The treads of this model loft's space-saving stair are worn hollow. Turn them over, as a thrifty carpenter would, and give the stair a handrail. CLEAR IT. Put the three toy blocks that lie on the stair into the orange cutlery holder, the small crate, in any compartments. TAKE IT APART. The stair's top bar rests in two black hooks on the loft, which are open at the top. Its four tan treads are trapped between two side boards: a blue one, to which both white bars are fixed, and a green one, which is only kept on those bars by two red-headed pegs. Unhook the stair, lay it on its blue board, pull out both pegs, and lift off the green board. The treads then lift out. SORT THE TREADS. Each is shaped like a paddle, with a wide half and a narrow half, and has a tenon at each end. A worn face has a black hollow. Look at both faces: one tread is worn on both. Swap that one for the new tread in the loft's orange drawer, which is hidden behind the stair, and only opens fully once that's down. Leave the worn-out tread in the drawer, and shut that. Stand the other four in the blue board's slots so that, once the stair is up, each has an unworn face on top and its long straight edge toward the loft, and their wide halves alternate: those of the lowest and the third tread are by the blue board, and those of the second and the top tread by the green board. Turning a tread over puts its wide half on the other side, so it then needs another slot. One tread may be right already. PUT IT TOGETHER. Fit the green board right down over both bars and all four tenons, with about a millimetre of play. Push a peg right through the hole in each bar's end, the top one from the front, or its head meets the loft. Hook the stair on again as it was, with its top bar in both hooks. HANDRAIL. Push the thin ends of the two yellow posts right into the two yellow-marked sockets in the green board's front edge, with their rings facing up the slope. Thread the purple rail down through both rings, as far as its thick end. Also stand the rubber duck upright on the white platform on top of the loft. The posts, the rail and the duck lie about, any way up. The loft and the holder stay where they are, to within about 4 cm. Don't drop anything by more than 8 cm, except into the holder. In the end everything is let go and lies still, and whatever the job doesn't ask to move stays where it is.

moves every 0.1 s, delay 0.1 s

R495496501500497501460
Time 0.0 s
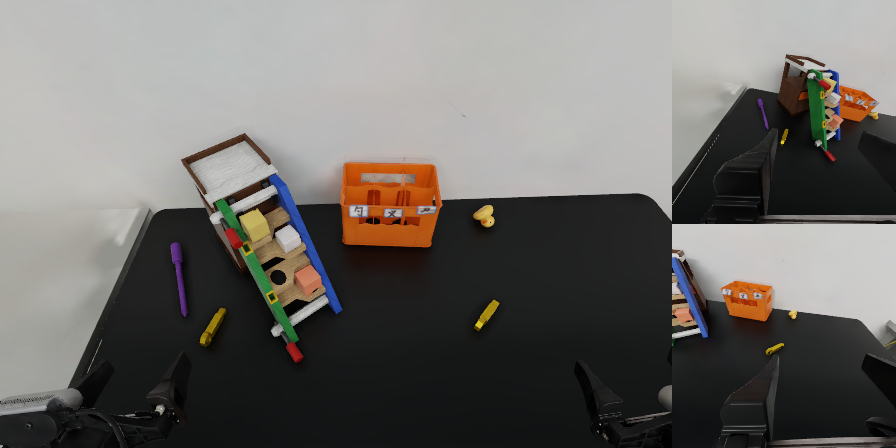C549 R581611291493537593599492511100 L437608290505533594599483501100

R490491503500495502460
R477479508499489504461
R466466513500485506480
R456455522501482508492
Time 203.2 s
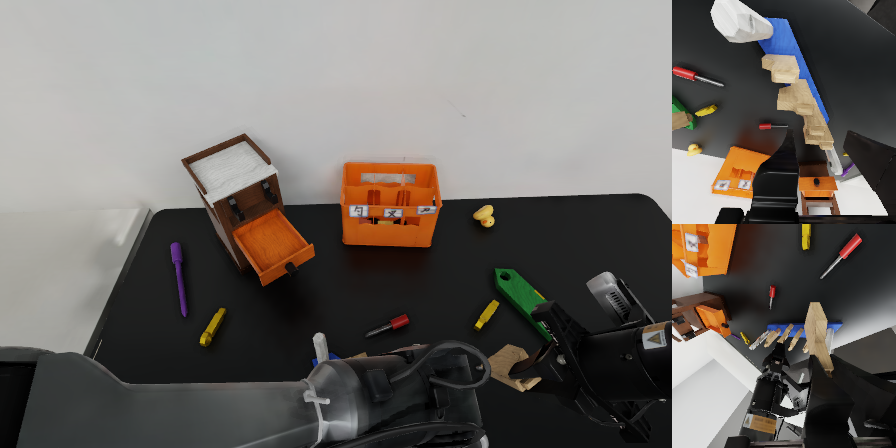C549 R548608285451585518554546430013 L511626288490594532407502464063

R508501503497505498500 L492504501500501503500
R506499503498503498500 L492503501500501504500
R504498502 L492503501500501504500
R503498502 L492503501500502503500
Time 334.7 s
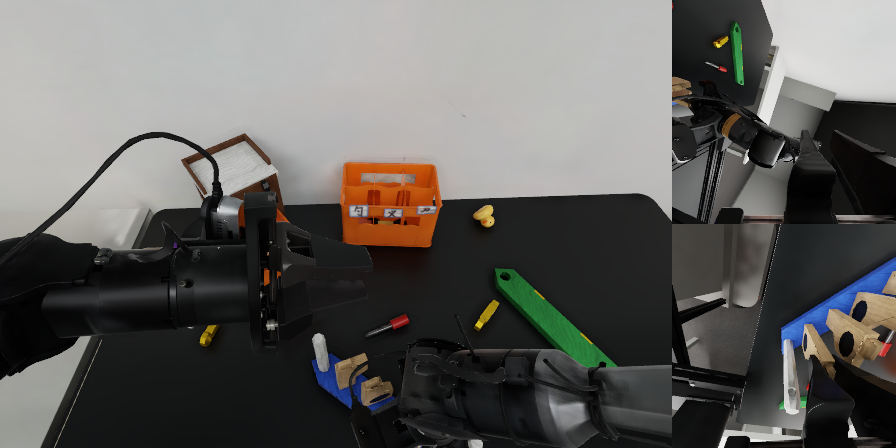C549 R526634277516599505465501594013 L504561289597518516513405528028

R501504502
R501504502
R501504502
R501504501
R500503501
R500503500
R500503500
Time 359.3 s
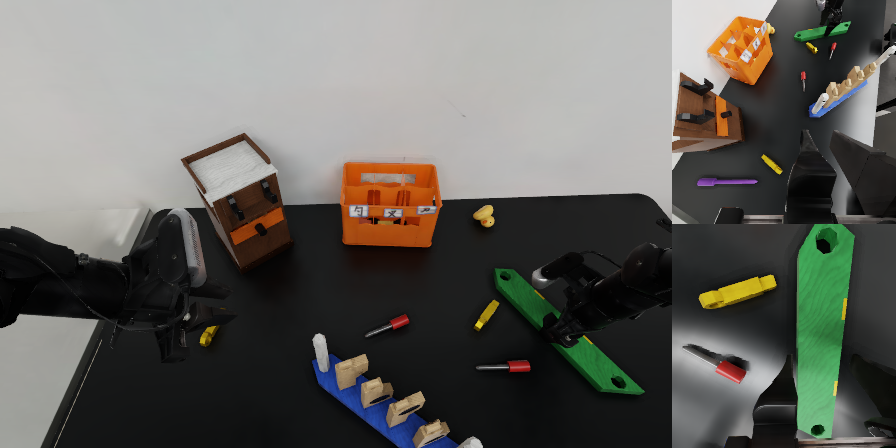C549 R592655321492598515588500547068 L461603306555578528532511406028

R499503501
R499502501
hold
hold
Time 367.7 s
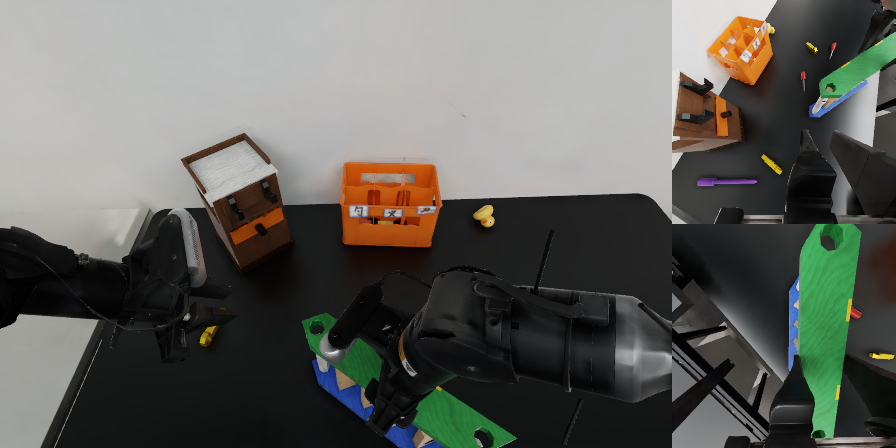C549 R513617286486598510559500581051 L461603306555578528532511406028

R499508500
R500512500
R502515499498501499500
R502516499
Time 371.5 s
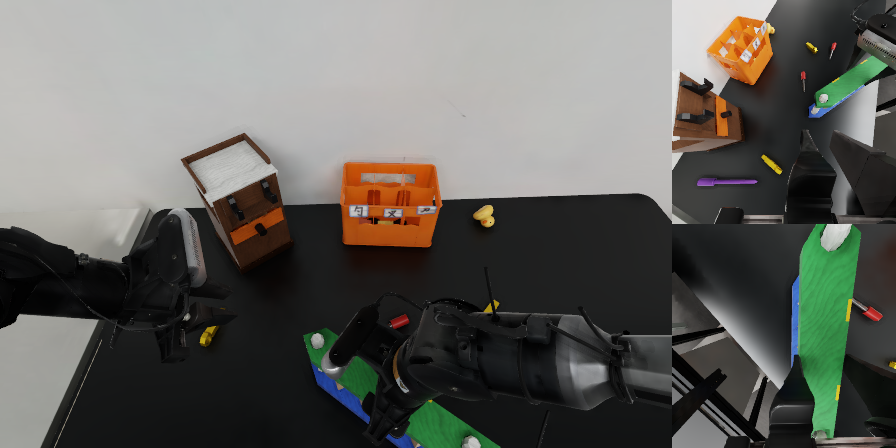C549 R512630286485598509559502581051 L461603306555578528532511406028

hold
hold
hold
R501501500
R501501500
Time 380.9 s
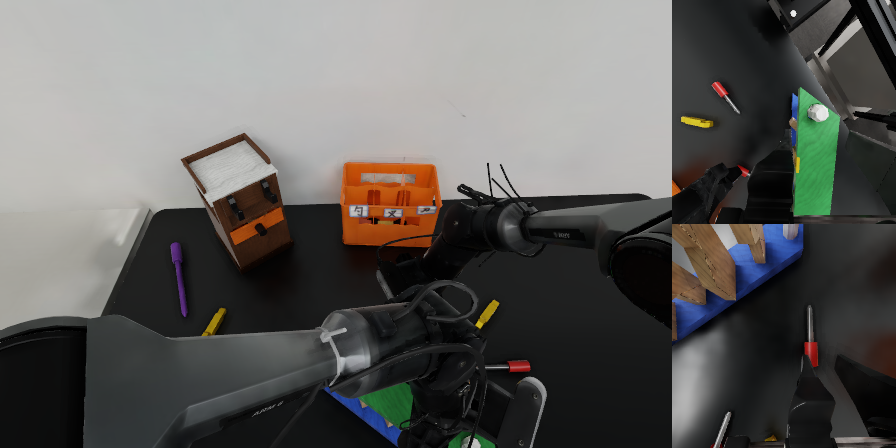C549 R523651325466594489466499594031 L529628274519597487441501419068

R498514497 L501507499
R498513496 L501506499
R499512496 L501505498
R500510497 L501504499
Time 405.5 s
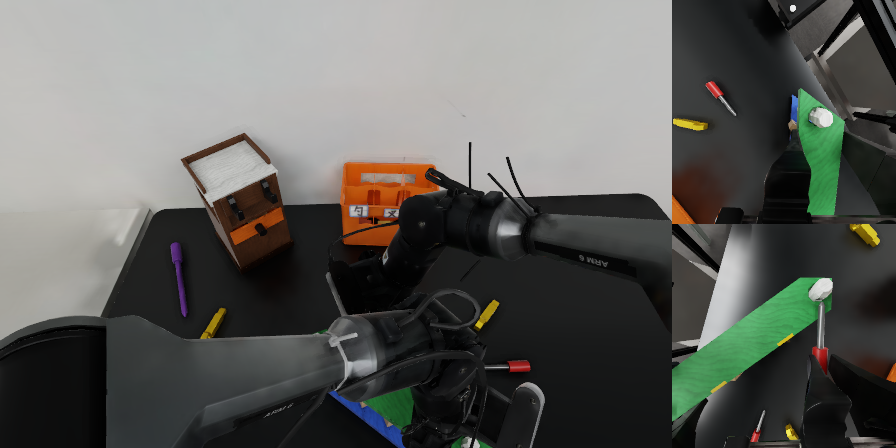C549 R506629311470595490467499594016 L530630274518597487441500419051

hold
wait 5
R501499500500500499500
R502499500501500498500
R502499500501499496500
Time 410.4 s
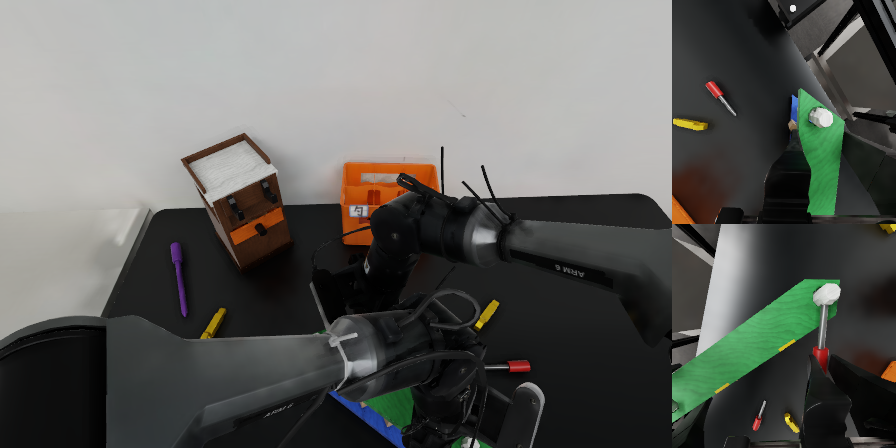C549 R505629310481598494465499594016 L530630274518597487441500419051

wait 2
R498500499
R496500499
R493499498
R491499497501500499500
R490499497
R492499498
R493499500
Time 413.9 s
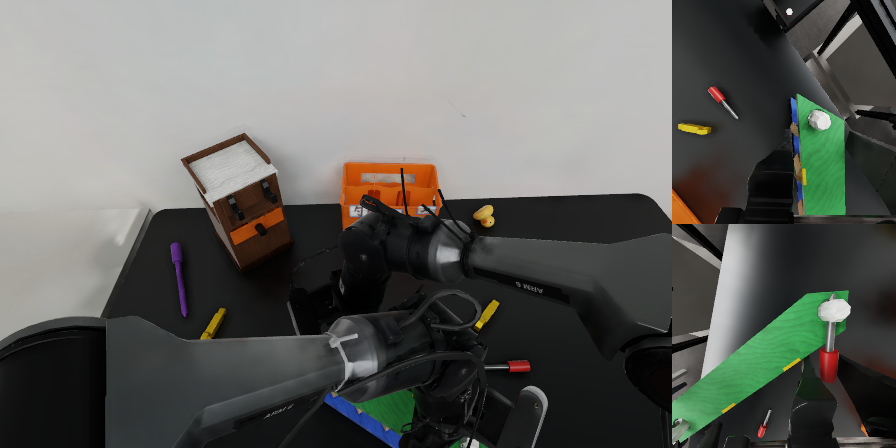C549 R499632305486599491465503593029 L530630274519597487438502422068

R504472511504502503500 L497496501499495502500
R506463513504502503500 L496490501499495502500
R518463520504503503500 L494481502498493502500
R530467527504505503500 L491474503497490502500
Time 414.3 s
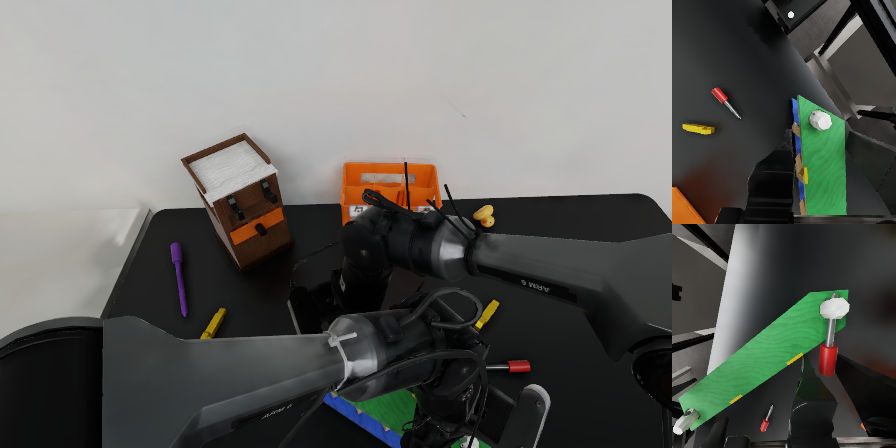C549 R500629304487599490464505593029 L531629274520597488437503422068

R539480531505507504500 L490478503495486503500
R545490529504507503500 L490485502493483504500
R545497527504506503500 L490491503492481504500
R531495523505504503500 L492494501494484504500
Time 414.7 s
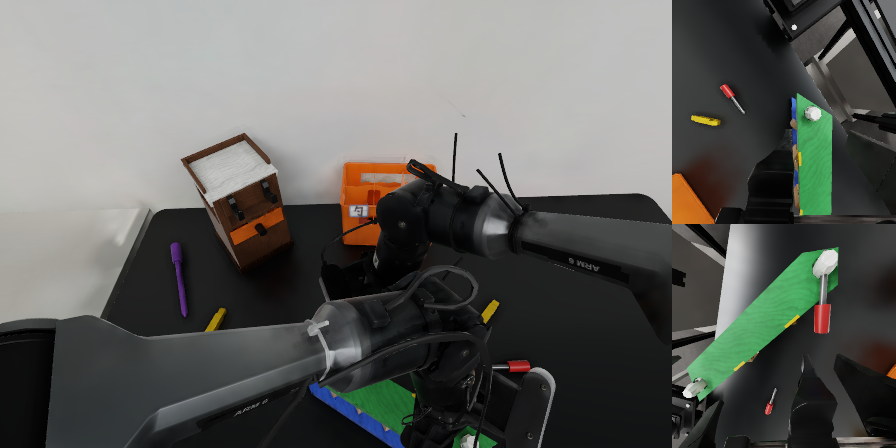C549 R511626309487599489469507595029 L530622275521597487443501418068

R531495522506505504500 L493495500493483503500
R535496521506506504500 L493495500492482503500
R543498522506507504500 L493495500491480504500
R534495521506505503500 L493497500492483504500
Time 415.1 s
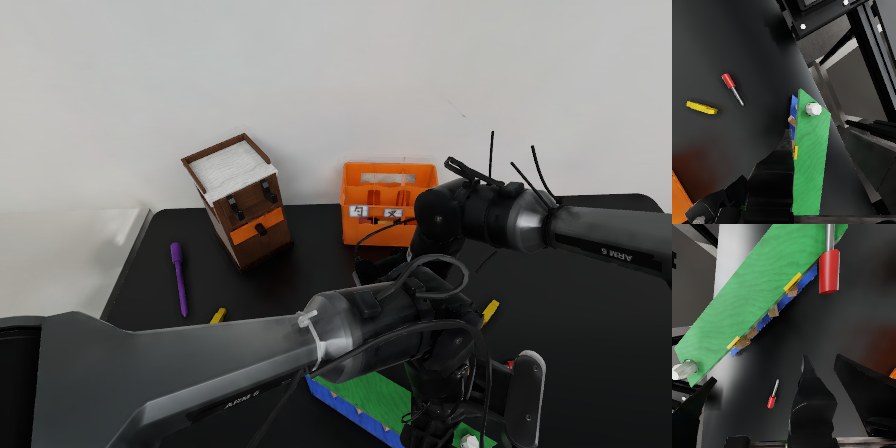C549 R522629312486598488473508596029 L528621275521597485453497412068

R534495518507505503500 L493497499492482504500
R537497516507506503500 L494496500492481503500
R544499515507507503500 L493495500491479504500
R534497514507506502500 L493496499492483504500
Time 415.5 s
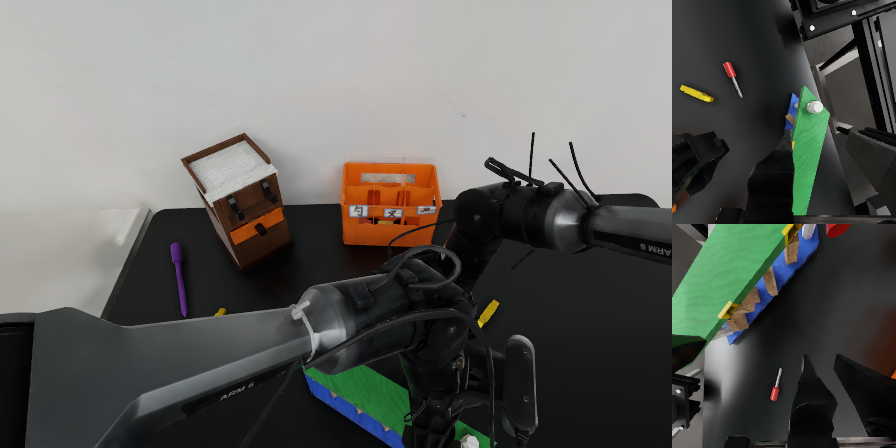C549 R533632313485598489478507597029 L528620276522596483465492407068

R534497512507506502500 L493497499492483504500
R538498509507506502500 L493496499491482504500
R545500507507507502500 L493495499491479504500
R535498508507506502500 L493496499492482504500
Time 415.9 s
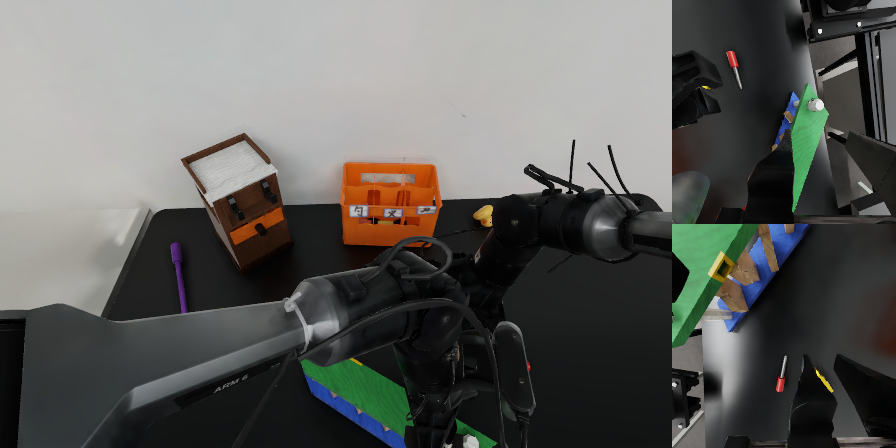C549 R543635312484598490483507598029 L527619276522596481477486404068

R534498506507506501500 L493496499492482504500
R537499503507506501500 L493497498491482504500
R544502500507507500500 L492496498490480504500
R534499502507506500500 L493497498491483504500
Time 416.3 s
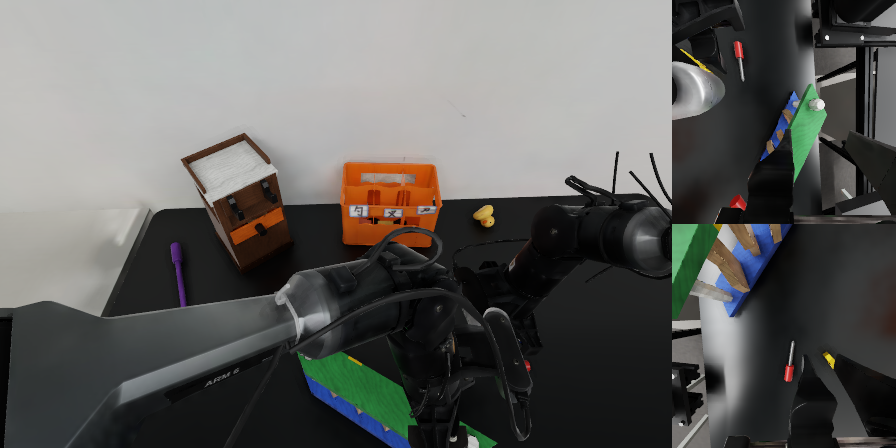C549 R554637310482598491489507599029 L526617277524595479490481402068

R533501500507506500500 L492498498491482505500
R535503496507507500500 L491498497490481505500
R539505493507508499500 L491497498489480505500
R533510495507507499500 L491497498488477506500
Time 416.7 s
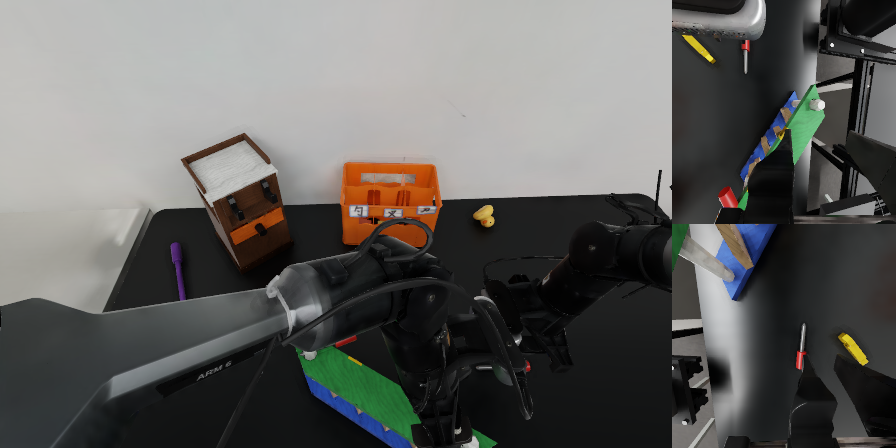C549 R564641306482598493495506600029 L526616277526594477503476403068

R527514498507505499500 L490498498487474507500
R517513503507504499500 L490500498486472507500
R511511507506503499500 L490502499486471507500
R508505509505502499500 L490503499486471508500
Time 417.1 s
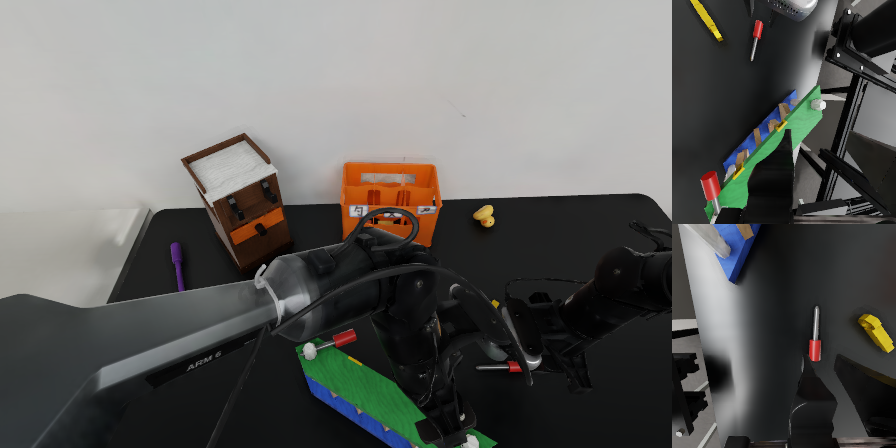C549 R569646302482598496499504600029 L524615278528593474524468409068

R507500509505501499500 L490504499486471508500
R508497509505501499500 L491504500486471508500
R508496508505502499500 L491505500486471508500
R508496508505502499500 L491504500487471508500
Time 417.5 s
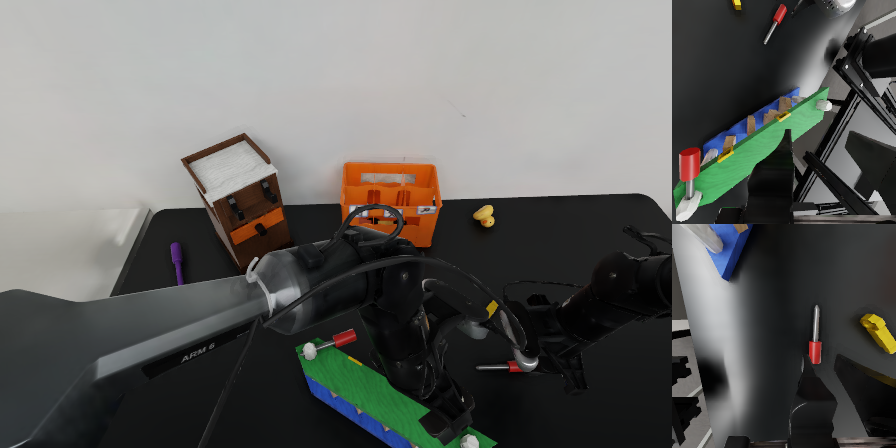C549 R569648303481598497499503600029 L523616278529591472548460421068

R508496508504502499500 L491505500487471508500
R508496509504501499500 L492504500487471508500
R508496509504501499500 L492504501487471507500
R508495509505501499500 L493504502487471507500
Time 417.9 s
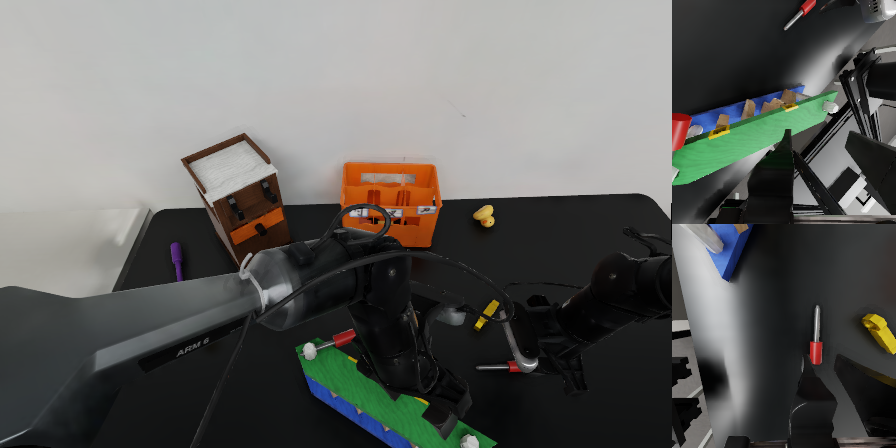C549 R569648302481598496500504600029 L521617278530590469568457440068

R508495509505502499500 L493504502487471507500
R508495509505502499500 L493504502486471508500
R508495509505502499500 L493504502486471508500
R508495509505502498500 L493504502486471508500
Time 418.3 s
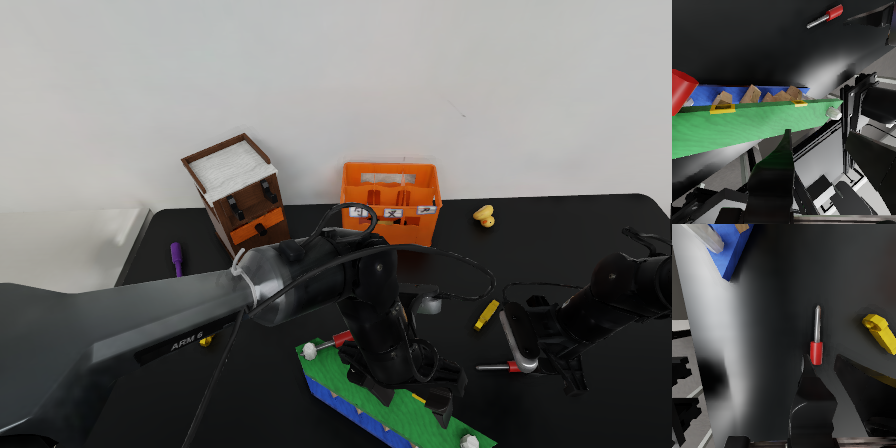C549 R569648302481598496499504600029 L519618279533589468582456463068

R508495509505502498500 L493505502486471508500
R508495509505502499500 L493505502487471508500
R508495509505501499500 L493504502487471508500
R508495509505501498500 L493504502486471508500
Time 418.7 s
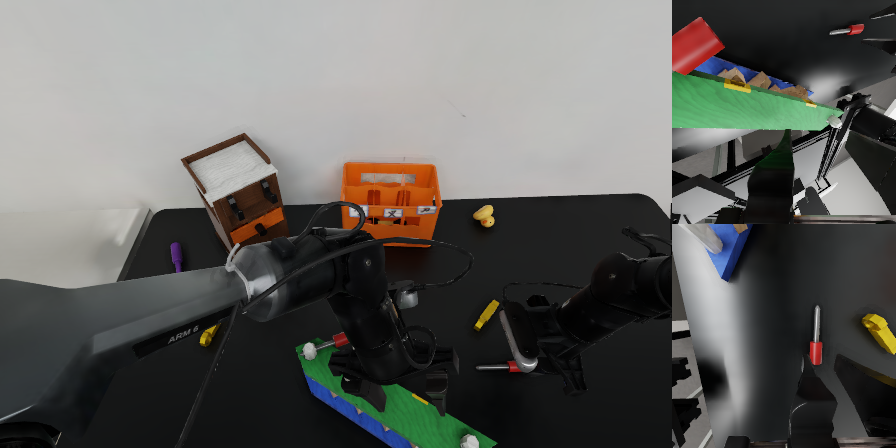C549 R569648303481598496500504600029 L518619280535588467591459489068

R508495509505501498500 L493504502486471507500
R508495509505501499500 L493504502486471507500
R508495509505501499500 L493504502486471508500
R508495508505501499500 L493504502486472508500
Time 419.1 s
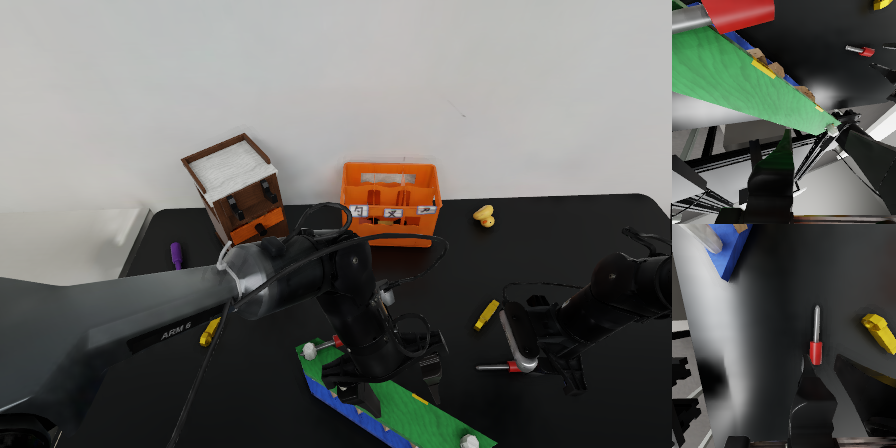C549 R569648303481598496500504600029 L517620281538586467592465516068

R508495509504502499500 L493504502485472508500
R508495509504502498500 L493504502485472508500
R508495509505502498500 L493503502485471508500
R508495509505501499500 L493504501485471508500
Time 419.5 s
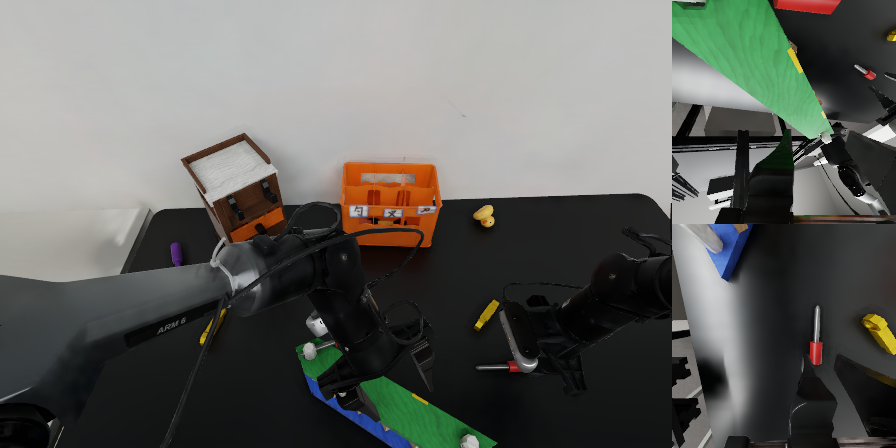C549 R569648303481598496500504600029 L515620282541585467587474542068

R508494509505501499500 L493504501485472508500
R508495509505501498500 L493504501485472508500
R508495509504501498500 L492504502485472508500
R508495509505501499500 L494506500486474507500
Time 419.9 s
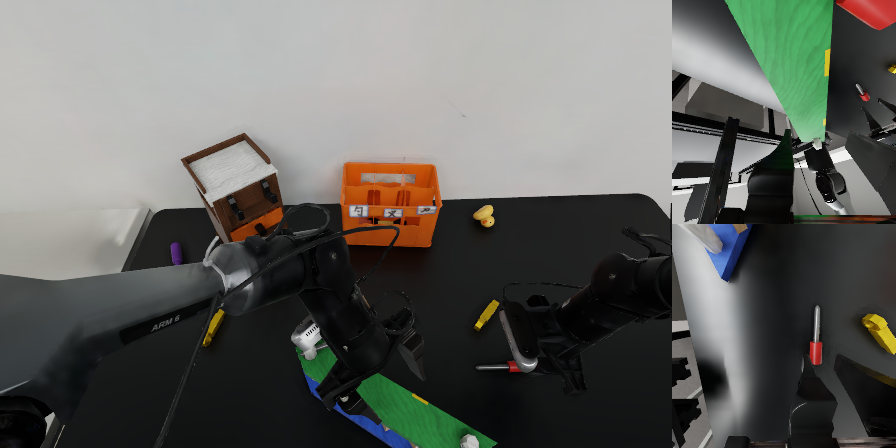C549 R569648303481598496500504600029 L514621283544584468575485564068

R508494509505501499500 L496508499487477506500
R508494509505501499500 L498507498490483505500
R508495509505501498500 L499507497492487504500
R508495509505501498500 L499509496493490504500
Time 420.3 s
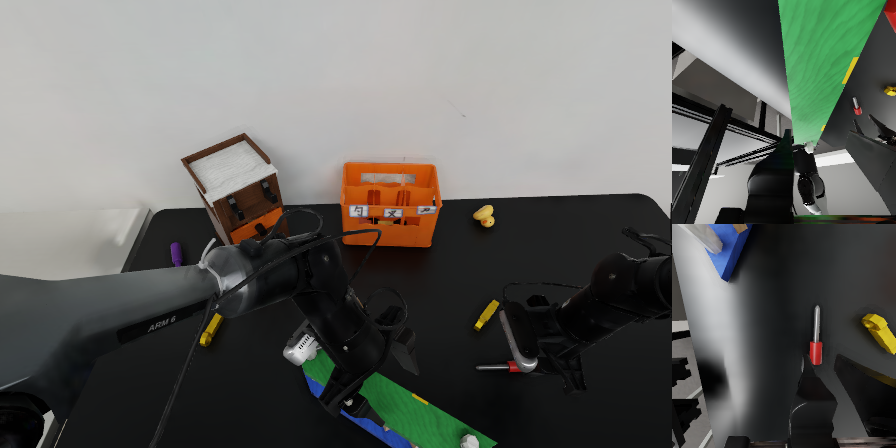C549 R569648303481598496500504600029 L514622284546583469564493577068

R508495509504501499500 L498508496494492504500
R508495508505501499500 L498507497494493504500
R508495508505501499500 L497506496494493503500
R508495509505501498500 L497506496494494503500
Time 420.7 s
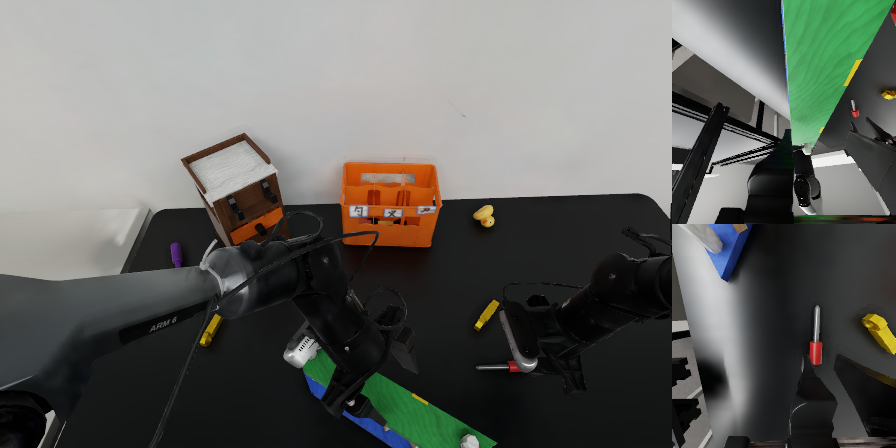C549 R569648303481598496500504600029 L514623284547583470562494578068

R508494509505501498500 L497505496494494503500
R508494509505501499500 L497505497494494503500
R508495509505501499500 L497505497494494503500
R508495509505501498500 L497505497495494504500
R508494509505501498500 L497505496495494504500
R508494509505502499500 L497505497495494503500
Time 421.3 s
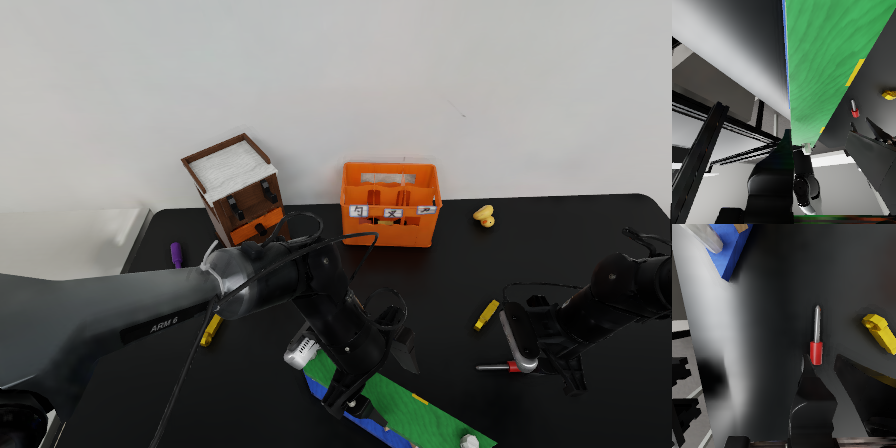C549 R569648302481598496500504600029 L514623284547583470561494579068

R508495509505501499500 L496505497495495503500
R508495509505501498500 L496505496495495503500
R508494509505501498500 L496505496494495504500
R508496509505502498500 L497507495494494504500
R509497510506502498500 L497508495493492504500
R509500510506502498500 L498512493492490505500
R509502510507502498500 L499516491491488505500
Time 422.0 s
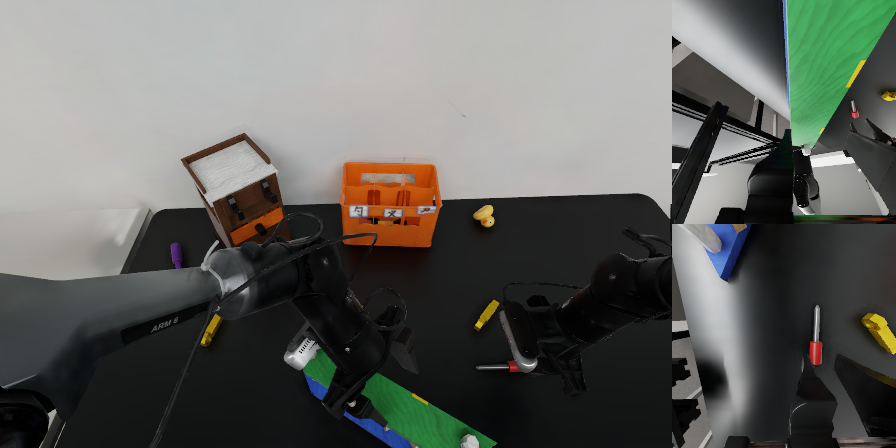C549 R569648303482598497500503600029 L514624284547583470560494580068

R509500509506502498500 L499514492492490505500
R508499510506501498500 L500514492493491504500
R508498510505501499500 L500513493493492504500
R508498509505501499500 L501513492493492504500
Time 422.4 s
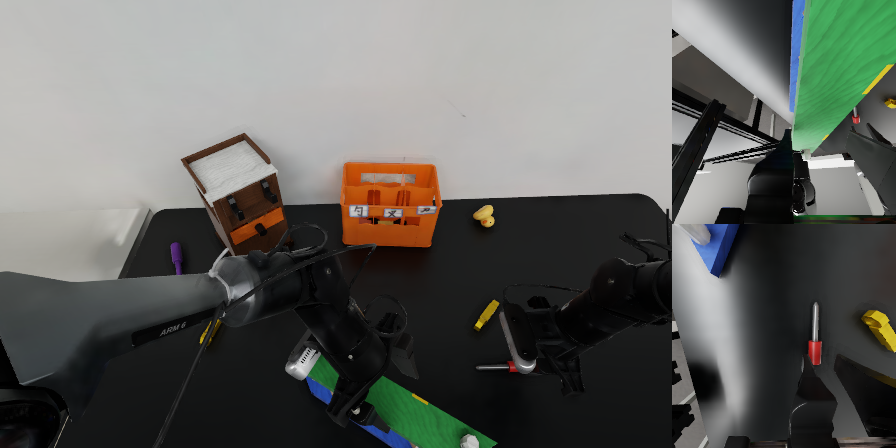C549 R570650303483598499501501600029 L515627283547583471556497583068

R508497509505501499500 L501513492494493504500
R508497509505502499500 L501513492494494504500
R508496508505502499500 L500511493494494503500
R508496508505502498500 L499510494495494503500
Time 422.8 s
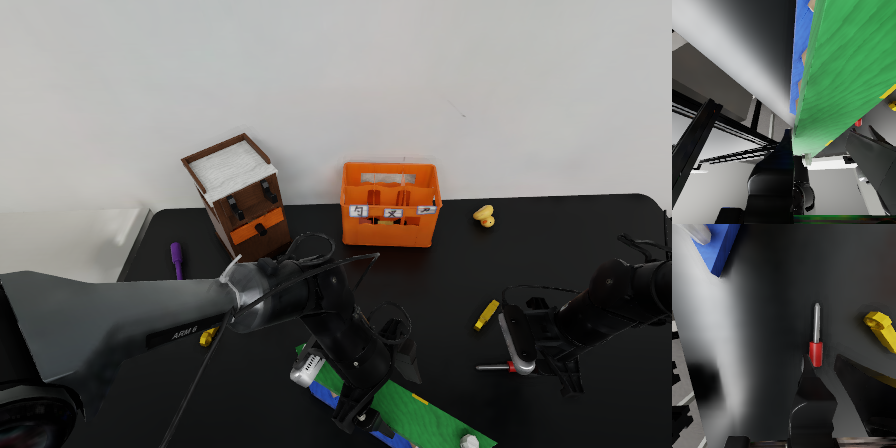C549 R570650303482598499501501600029 L516629282547583471555498584068

R508496508505501498500 L499509494495495503500
R508495509504501499500 L498508494495495503500
R508495508504501499500 L498507494495496503500
R508495508504501499500 L497506494495495503500
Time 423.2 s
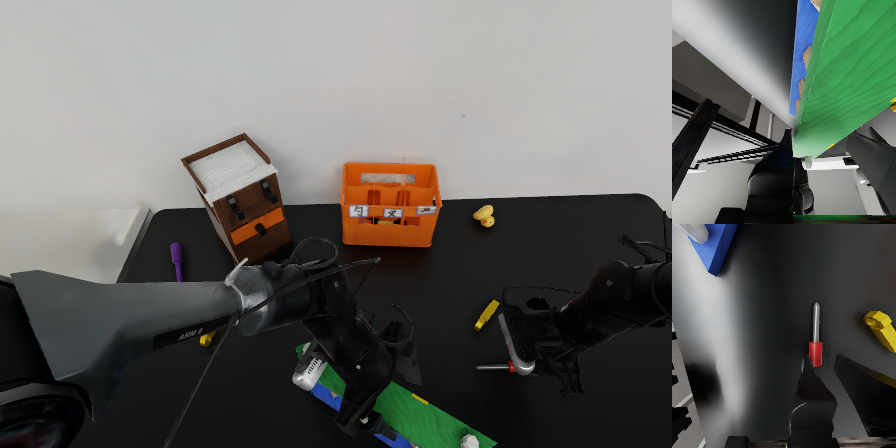C549 R570651303482598500501500600029 L517630282548583471554498584068

R508495509505501498500 L497505494495495504500
R508495509505501498500 L497505495495495504500
R508495509505502499500 L497505495494495503500
R508495508504501499500 L496505496495495503500
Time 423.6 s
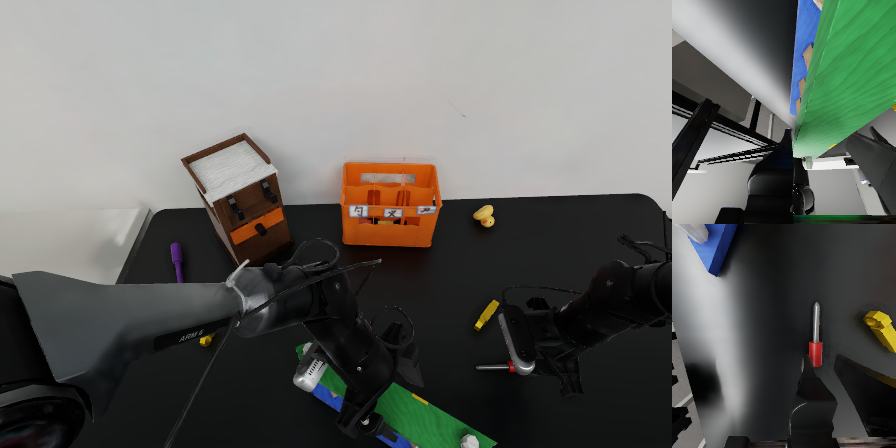C549 R570651303482598500501500600029 L517630281548583471554498584068

R508495508504501499500 L496505496495495503500
R508495509505501498500 L496505496495495504500
R508495509505501498500 L496505496495495504500
R508495509505501499500 L496505496495495503500
R508495508504501499500 L496505496495495503500
R508495508504501498500 L496505496495495503500
R508497509505502498500 L496505496495495504500
R508499509505501498500 L496505496495495504500
R507503508504501499500 L496505496495495503500
R506505507504501499500 L496505496495495503500
R505505508504501499500 L496505496495495503500
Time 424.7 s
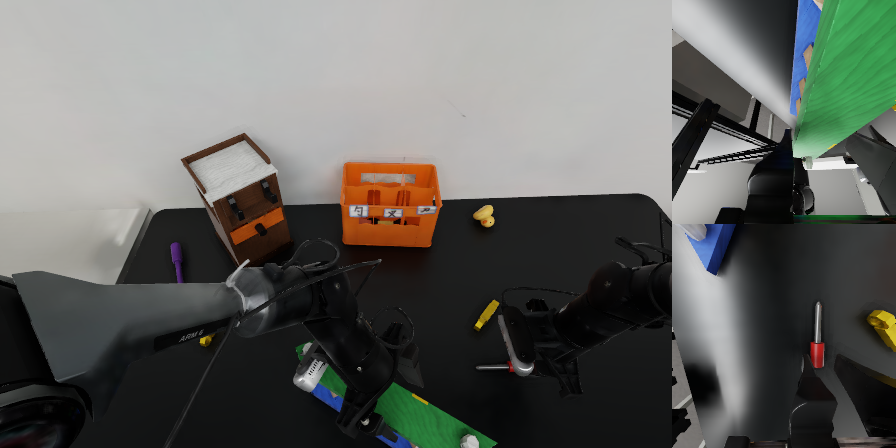C549 R570652303482598499501501600029 L517630281548583471554498584068

R505504508505501499500 L496505496495495504500
R505504508505501499500 L496505496495495504500
R505503508505501498500 L496505496495495503500
R505502508504500498500 L496505496495495503500
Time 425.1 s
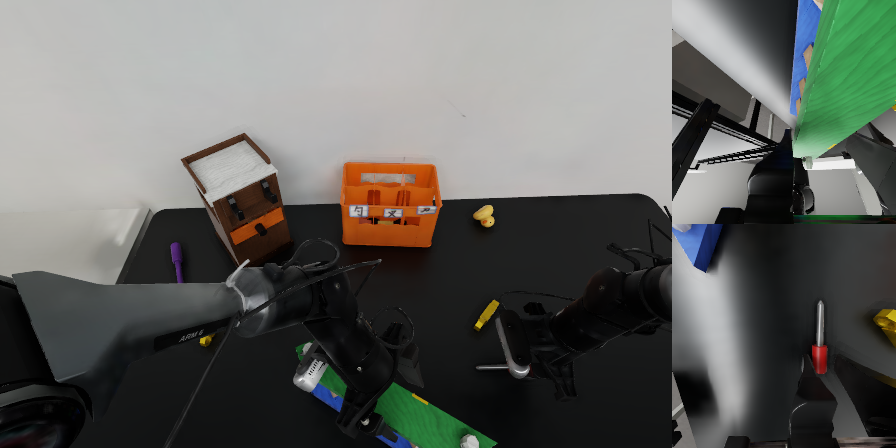C549 R570655303482598500502500600029 L517630281548583471554498584068

R505500508504500499500 L496505496495495503500
R506498508504501499500 L496505496495495504500
R506497509505501499500 L496505496495495504500
R506496509505501499500 L496505496495495503500
